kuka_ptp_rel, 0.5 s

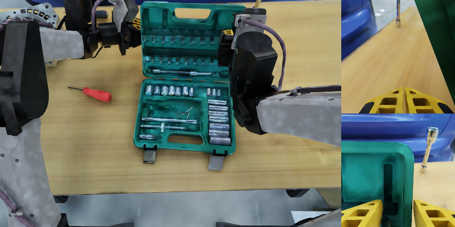R joints 17 102 40 47 22 3, 460 -154 143, 97 -10 -24, -9 -99 4, 30. L joints -1 136 86 16 64 29, 532 72 84, 34 -91 -25, -93 -36 4, 0. Camera 67 2 578, 40 1 -92, 0 -100 -1

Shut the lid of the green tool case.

R: PTP_REL {A1 6.94, A2 -17.42, A3 -10.70, A4 -9.94, A5 6.75, A6 2.77}
R: GRIP(30.0)
L: PTP_REL {A1 0.25, A2 -13.29, A3 -12.36, A4 -0.66, A5 0.81, A6 0.08}
